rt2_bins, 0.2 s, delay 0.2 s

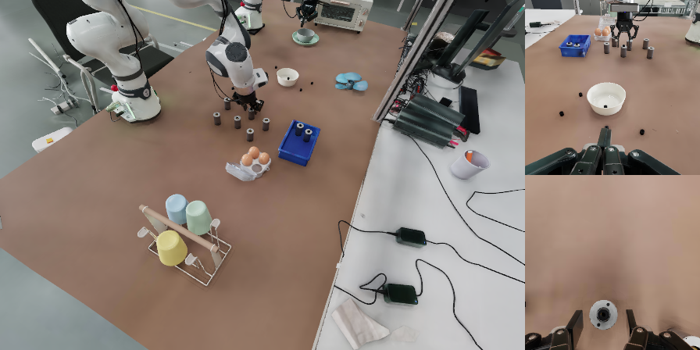R 435 -311 54, -2 39 -92, 100 5 0, 50. L 421 308 201, 8 -86 -50, -100 -9 0, 0. Camera 832 -1083 769, -21 54 -82, 89 45 6

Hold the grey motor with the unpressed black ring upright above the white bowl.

0 128 128 128 128 128 128 111 128 128 128 128 128 128 254
